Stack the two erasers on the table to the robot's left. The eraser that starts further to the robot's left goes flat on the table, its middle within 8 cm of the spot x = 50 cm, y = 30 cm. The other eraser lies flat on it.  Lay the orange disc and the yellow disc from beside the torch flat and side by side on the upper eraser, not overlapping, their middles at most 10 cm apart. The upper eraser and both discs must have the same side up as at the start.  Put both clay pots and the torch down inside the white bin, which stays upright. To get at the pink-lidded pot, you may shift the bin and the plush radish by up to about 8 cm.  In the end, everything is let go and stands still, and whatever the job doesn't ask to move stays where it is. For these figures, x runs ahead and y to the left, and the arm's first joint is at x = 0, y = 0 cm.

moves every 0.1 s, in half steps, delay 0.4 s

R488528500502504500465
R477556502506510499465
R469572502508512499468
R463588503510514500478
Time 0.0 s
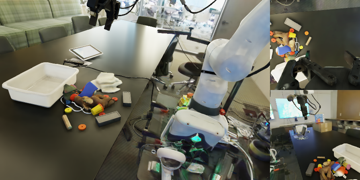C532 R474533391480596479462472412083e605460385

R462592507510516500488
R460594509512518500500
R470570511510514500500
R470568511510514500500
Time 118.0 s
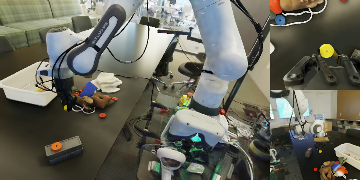C532 R441626393501600500576500434035e530486404

R531478429
R532482427
R532484425
R536490415
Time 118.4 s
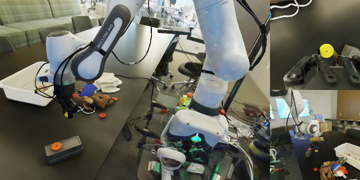C532 R445626383501600500575499434035e531485400

R527488432
R524498437
R520504449
R517508454
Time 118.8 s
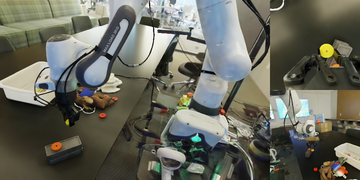C532 R450627372501600500575499434035e532483396

R513510464
R505514472
R499518484
R494522489
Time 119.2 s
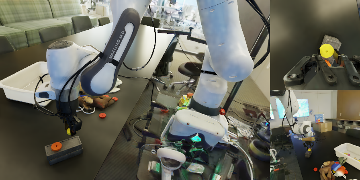C532 R454629362501600499575499434035e532483392

R492522490
R491518492
R489510492
R487504494
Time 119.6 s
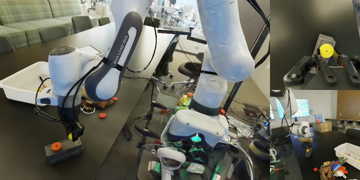C532 R456632360501600499575499434035e531484391

R485498495
R485498495
R485498495
R489498496
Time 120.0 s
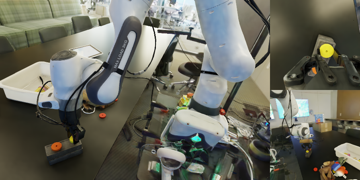C532 R457634359501600499575499434035e530485390

R492506499
R498514500
R502520502
R502516502
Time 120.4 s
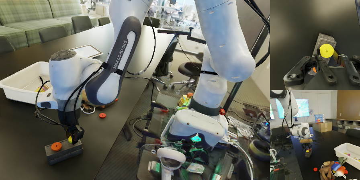C532 R455633359500600500575500434035e530485390

R500510500
R498504500502500500521
R498500500502500500521
R500500500502500500521
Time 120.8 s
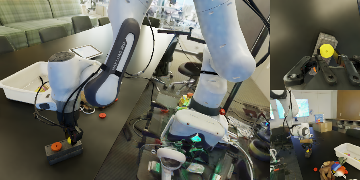C532 R455635359501600500575499434035e529486389

R500500500500500500513
R502500502500500500505
hold
hold
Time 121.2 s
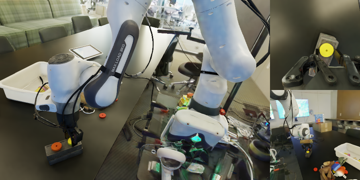C532 R455636359501600501575500434051e529486389

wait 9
R502464500
R502428500
R510388502
R524358504
R555352510
R583358515
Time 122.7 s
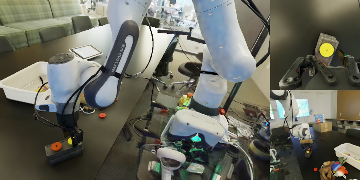C532 R453633359499600500575501434056e531484389

R598384520
R604404521501496494500
R584436518
R561460513
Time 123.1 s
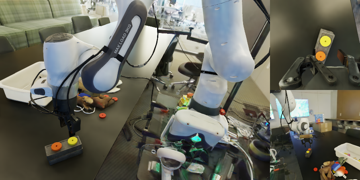C532 R454616359498600500574501433056e540476390

R539478507
R528488503
R520490500
R514490501
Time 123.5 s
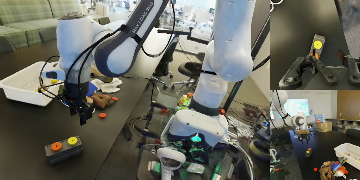C532 R464606361499600501574502433056e552468389

R508490499
R504492501
R502496500
hold
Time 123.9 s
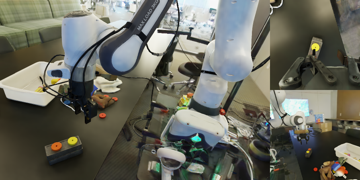C532 R467605361501600500575500434056e555467388

hold
hold
hold
hold
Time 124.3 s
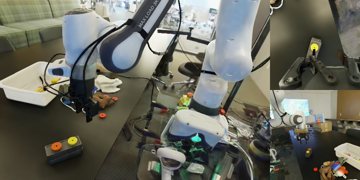C532 R468604361501600501575500434056e556466388

hold
hold
hold
hold
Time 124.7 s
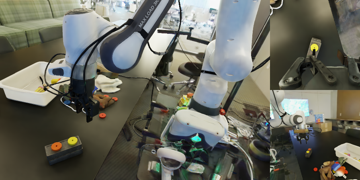C532 R468604362501600501575500434056e556466388

hold
hold
hold
hold
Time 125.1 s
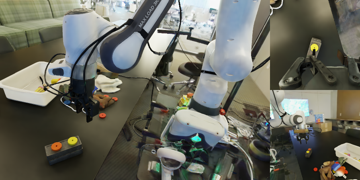C532 R468604362501600501575500434056e556466388

hold
hold
hold
hold
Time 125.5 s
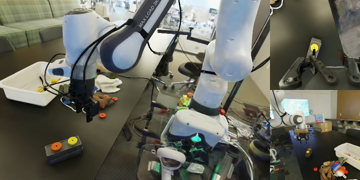C532 R468604362501600501575500434056e556466388

done
